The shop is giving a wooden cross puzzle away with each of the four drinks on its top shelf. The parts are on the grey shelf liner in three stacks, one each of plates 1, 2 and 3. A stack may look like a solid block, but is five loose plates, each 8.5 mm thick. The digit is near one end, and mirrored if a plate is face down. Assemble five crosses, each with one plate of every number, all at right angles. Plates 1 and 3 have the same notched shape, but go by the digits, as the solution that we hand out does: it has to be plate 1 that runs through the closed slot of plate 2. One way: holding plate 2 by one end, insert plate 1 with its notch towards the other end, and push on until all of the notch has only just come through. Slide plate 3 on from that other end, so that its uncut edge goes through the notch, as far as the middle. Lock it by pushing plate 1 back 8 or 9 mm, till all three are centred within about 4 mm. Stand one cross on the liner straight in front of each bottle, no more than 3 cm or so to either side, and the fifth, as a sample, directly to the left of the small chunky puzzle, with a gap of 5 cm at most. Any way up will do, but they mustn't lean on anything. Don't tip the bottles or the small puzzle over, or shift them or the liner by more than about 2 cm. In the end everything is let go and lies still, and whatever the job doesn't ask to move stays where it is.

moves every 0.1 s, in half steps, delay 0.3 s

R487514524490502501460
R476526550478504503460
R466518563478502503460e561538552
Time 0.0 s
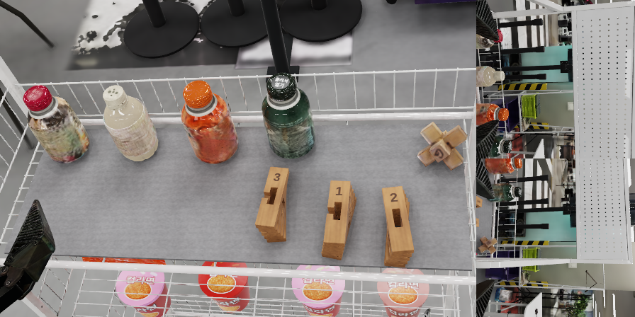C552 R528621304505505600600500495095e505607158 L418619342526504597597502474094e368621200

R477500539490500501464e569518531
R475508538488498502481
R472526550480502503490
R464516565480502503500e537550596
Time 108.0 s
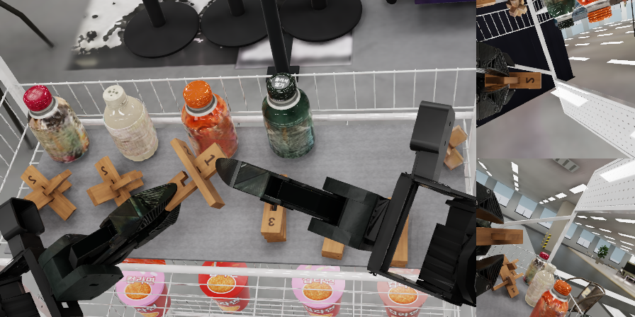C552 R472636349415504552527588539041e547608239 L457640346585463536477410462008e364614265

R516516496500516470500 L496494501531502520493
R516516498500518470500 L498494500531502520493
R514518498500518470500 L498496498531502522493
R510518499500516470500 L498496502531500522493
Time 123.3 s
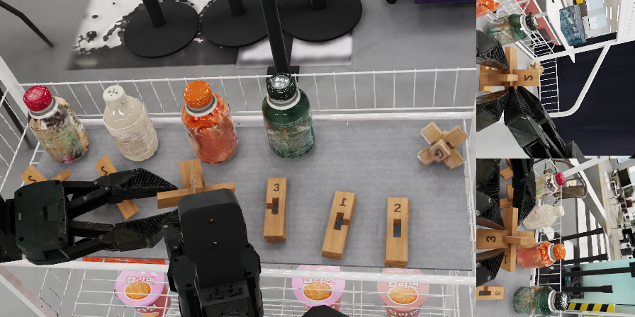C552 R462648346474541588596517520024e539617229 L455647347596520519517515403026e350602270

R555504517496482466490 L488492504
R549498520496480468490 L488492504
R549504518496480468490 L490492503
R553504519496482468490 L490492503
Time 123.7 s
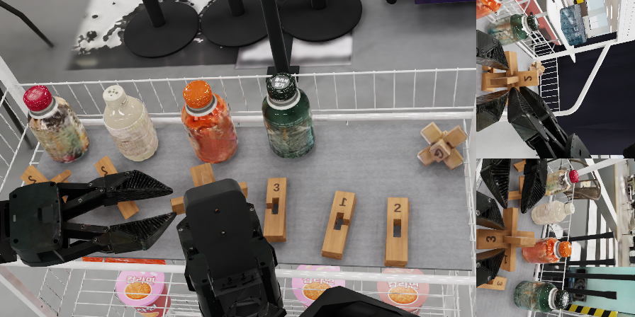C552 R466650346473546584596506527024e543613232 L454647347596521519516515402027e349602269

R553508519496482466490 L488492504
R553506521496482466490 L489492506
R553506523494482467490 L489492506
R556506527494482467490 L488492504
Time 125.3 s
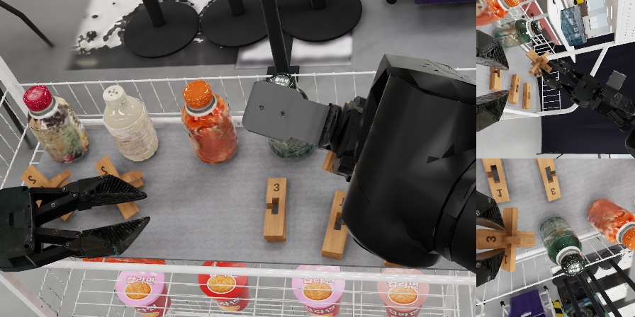C552 R508655370491578562538445575024e552580261 L446646345596521519516515402027e344600267

R522530515496494488490 L488492504
R517524510497496492490 L490492503
R513520504 L492492503
R506524501 L490492503
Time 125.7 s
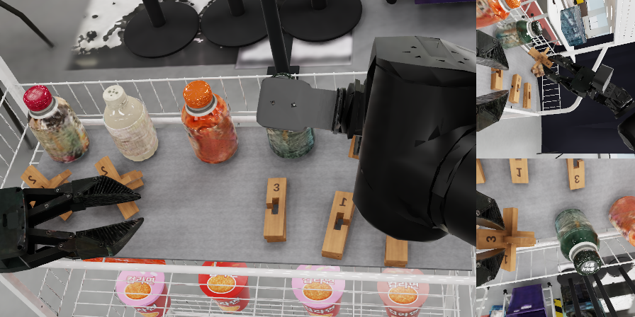C552 R514658375496580560525442578024e549577265 L445646345596521519516515402027e343599266

R504528497 L491492505
R504526497 L493492505
R504518499 L495492505
R504518497 L493494505
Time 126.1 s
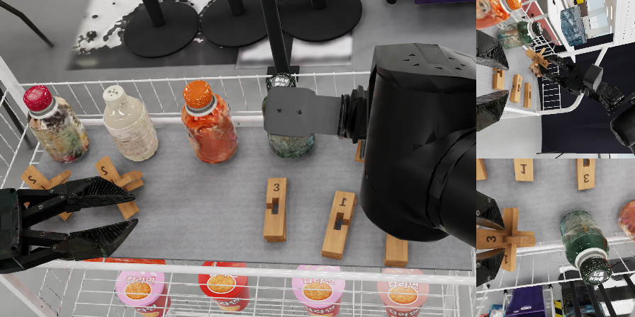C552 R516662376497580560523442579024e547578266 L443645345596521519516515402027e342599266

R504518497 L492492503
R504520497 L488494504
R504516497 L491492505
R504510497500500498518 L495494507
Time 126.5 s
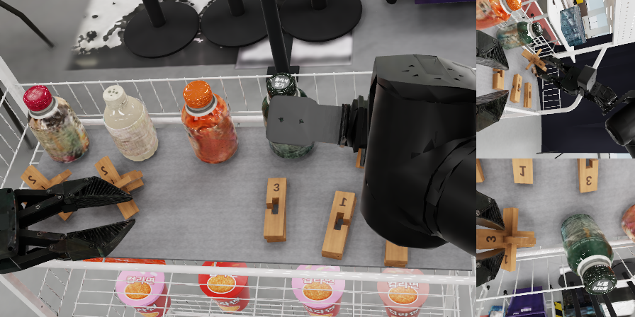C552 R516665376497580560523442579024e546579266 L443645344596520519516515402027e342598265

R504506499500500498518 L497494506
R504504499500500500516 L497494506
R504504497500500500508 L497494506
R506504497 L497494506
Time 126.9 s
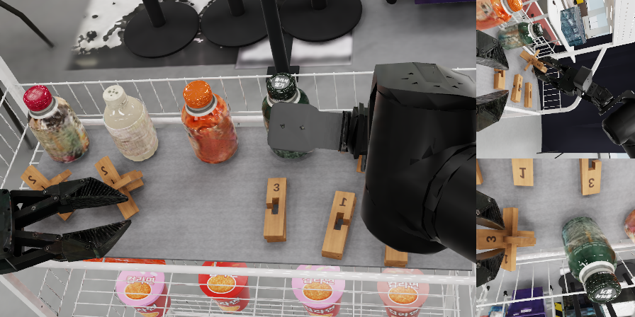C552 R516667376498580560522442579029e546580266 L442645344596520519516515402027e341598265

R504504497 L499496504
L499496504
L498498502
hold
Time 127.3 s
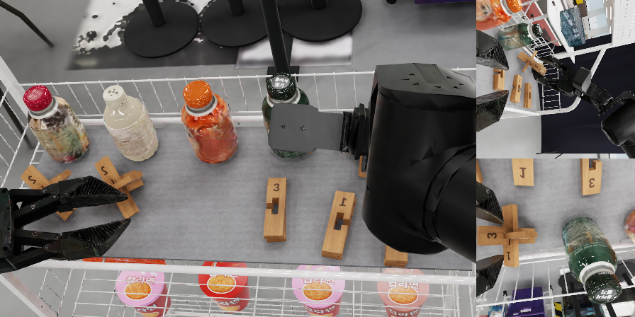C552 R516668376497580560522442579041e546580266 L441644345596520520517515403027e341598265

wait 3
R500476486500502500493
R500454470500502500493
R491450475503506506495
R483464480504514512500
R480484485504522518500
R480496488503528520500
R480500488503530522500
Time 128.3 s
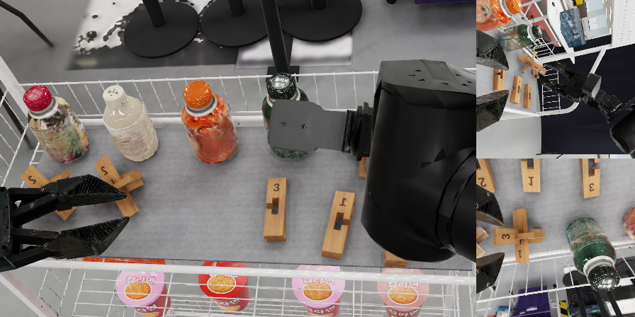C552 R517661371499580560527442577036e550579263 L441644345596520520517515403027e341598265

R477496491505530522500
R481500490505530522500
R479500491505530522500
R482500488503530522500
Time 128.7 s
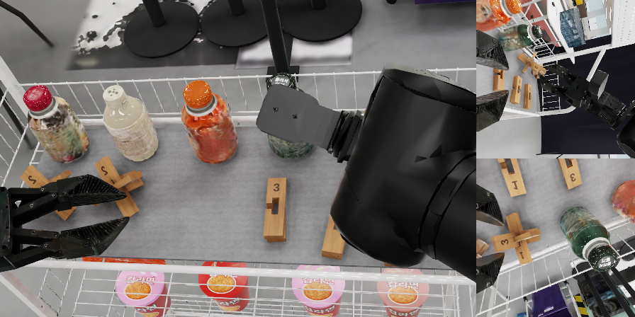C552 R515660368502578562550445567036e549584261 L441644345596520520517515403027e341598265

R481498490503530522500
R483498492505532522500e465556482
R481500490503532522500e461558481
R480504486503530524500
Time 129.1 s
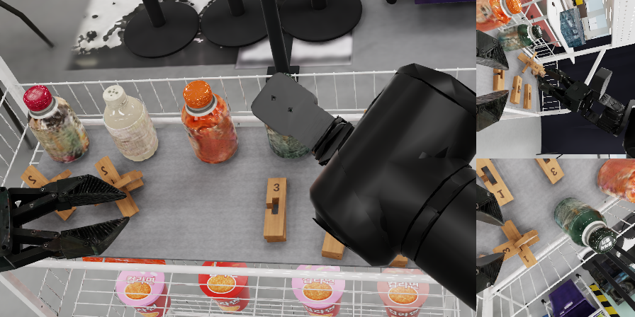C552 R512661366505577564571452552036e545592259 L441644345596520520517515403027e341598265

R485500490505532524500
R486502488503532522500
R481502490503530524500
R485500490503532524500
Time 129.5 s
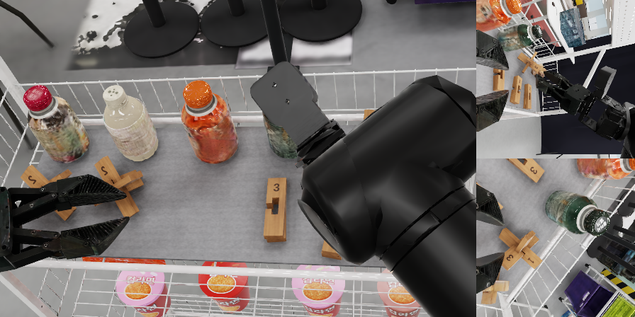C552 R509661364509576565587462532036e538603255 L441644345596520520517515403027e341598265

R486502488503532522500
R485500490505532522500e467526482
R487502490505532522500e475520481
R491504489503532520500
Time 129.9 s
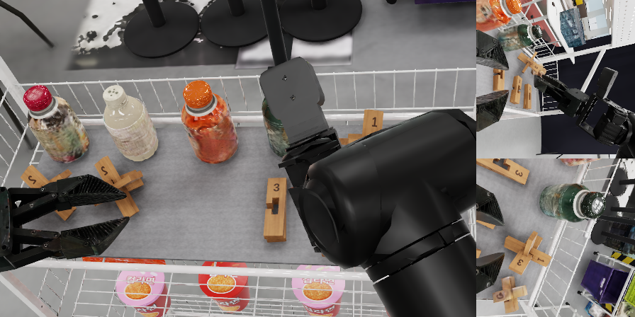C552 R507661362513576564596475510036e528611251 L441644345596520520517515403027e341598265

R484504488503532522500
R487508492505528522500
R489514495505526520500e492512483
R496522501502516512500e513500494
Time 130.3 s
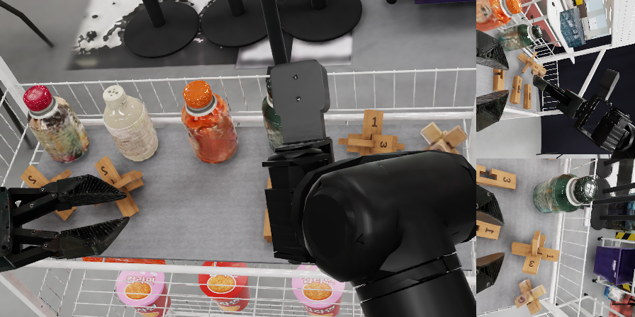C552 R504661360517576563598489487036e521616247 L441644345596520520517515403027e341598265

R501528504
R501520506
R499514506
R501512506e523490507
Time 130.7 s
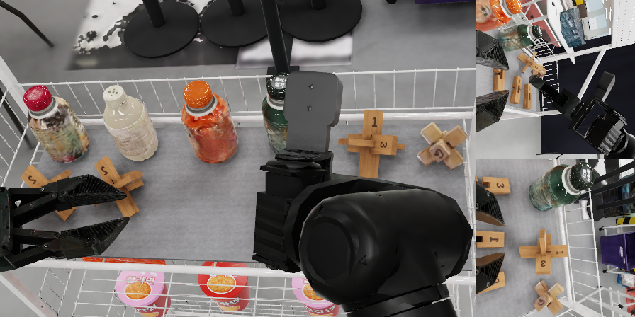C552 R502665359518576562596499473036e518619244 L441644345596520520517515403027e341598265

R501512506e527488507
R505512507
R497512506
R501506504
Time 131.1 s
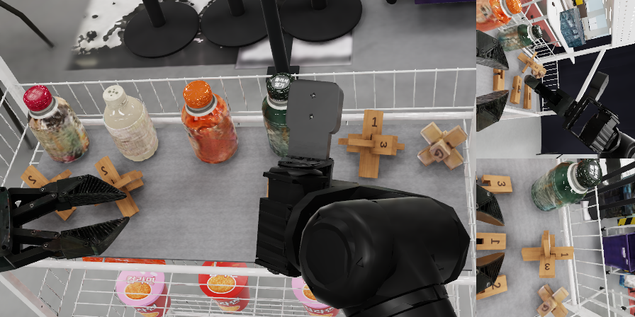C552 R502668360518577562596500472036e520618245 L441644345596520520517515403027e341598265

hold
R499498504e513494504
R499498504e513494504
R503498504
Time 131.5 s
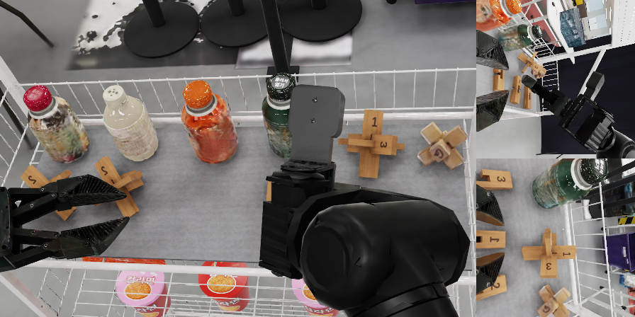C552 R503670360518577562596499473036e522617245 L441644345596520520517515403027e341598265

hold
hold
hold
hold
